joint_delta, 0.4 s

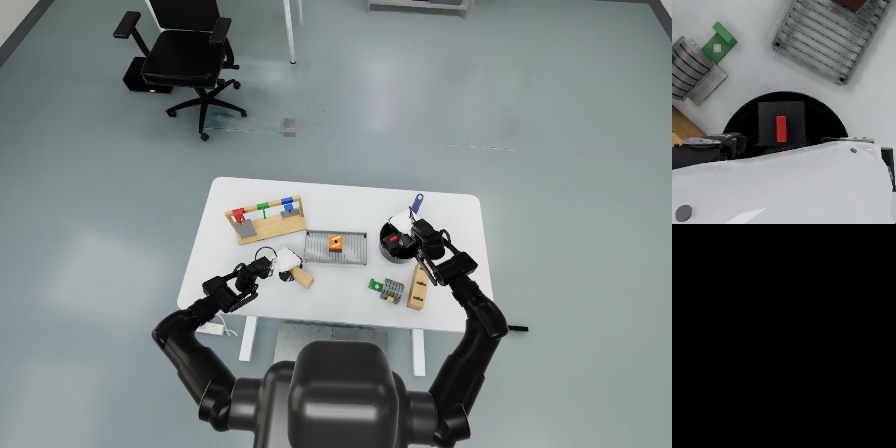R joints 77 -32 12 61 -95 31 -2, 543 -191 115, -14 24 -96, 87 49 0, 60, tips -52 97 196, -53 189 183, -63 128 153, -84 130 144, -104 131 134. L joints -44 40 -24 -86 107 -18 0, 405 165 -4, -26 -43 -86, 86 -51 -1, 41, tips 39 121 193, 43 186 194, 56 130 159, 76 134 150, 96 137 141. Camera 67 10 1147, 43 2 -90, 7 -100 2

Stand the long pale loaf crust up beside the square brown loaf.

R500500500500500500500505t500500500i500499500 L491514492481489488506459t500499500i500500500
